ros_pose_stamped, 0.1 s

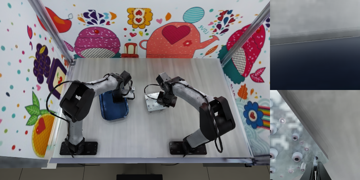R 239 -184 64, -3 1 -100, -38 -93 0, 6. L 290 96 16, -2 2 -100, -99 -14 1, 2. Camera -90 0 901, 46 -1 -89, 0 -100 1
right_pose: {position: {x: 0.2390, y: -0.1839, z: 0.0638}, orientation: {x: -0.981, y: 0.192, z: 0.014, w: 0.002}}
right_gripper: {position: 0.0059}
left_pose: {position: {x: 0.2897, y: 0.0960, z: 0.0158}, orientation: {x: -0.755, y: 0.655, z: 0.014, w: 0.004}}
left_gripper: {position: 0.0024}

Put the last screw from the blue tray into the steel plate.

right_pose: {position: {x: 0.2411, y: -0.1817, z: 0.0577}, orientation: {x: -0.981, y: 0.192, z: 0.004, w: 0.004}}
right_gripper: {position: 0.0000}
left_pose: {position: {x: 0.2897, y: 0.0958, z: 0.0128}, orientation: {x: -0.755, y: 0.655, z: 0.021, w: 0.000}}
left_gripper: {position: 0.0000}
